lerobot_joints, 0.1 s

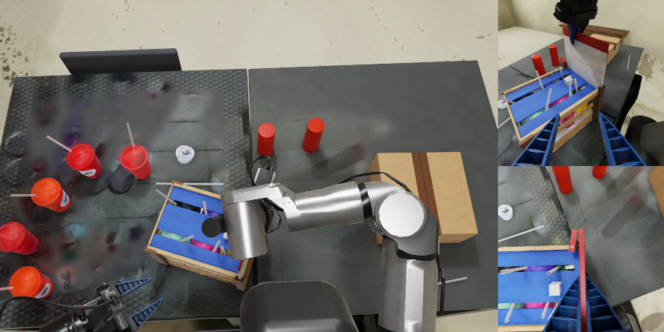R joints -114 -35 80 -104 -87 90 27, 357 7 301, 33 -11 -94, -33 -94 -1, 5. L joints 91 74 47 -133 -1 -51 40, 184 248 318, 50 -79 -34, -84 -54 0, 49. Camera 67 30 1308, 38 -1 -92, -3 -100 -1
{"right_j1.pos": -113.8, "right_j2.pos": -34.8, "right_j3.pos": 80.4, "right_j4.pos": -104.5, "right_j5.pos": -87.0, "right_j6.pos": 89.9, "right_j7.pos": 26.6, "right_grip.pos": 5, "left_j1.pos": 91.4, "left_j2.pos": 74.1, "left_j3.pos": 46.8, "left_j4.pos": -132.8, "left_j5.pos": -1.3, "left_j6.pos": -51.5, "left_j7.pos": 40.2, "left_grip.pos": 48}

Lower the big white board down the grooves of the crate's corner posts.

{"right_j1.pos": -114.2, "right_j2.pos": -34.1, "right_j3.pos": 80.1, "right_j4.pos": -103.2, "right_j5.pos": -88.1, "right_j6.pos": 90.4, "right_j7.pos": 26.5, "right_grip.pos": 0, "left_j1.pos": 91.4, "left_j2.pos": 74.1, "left_j3.pos": 46.8, "left_j4.pos": -132.8, "left_j5.pos": -1.3, "left_j6.pos": -51.5, "left_j7.pos": 40.2, "left_grip.pos": 49}
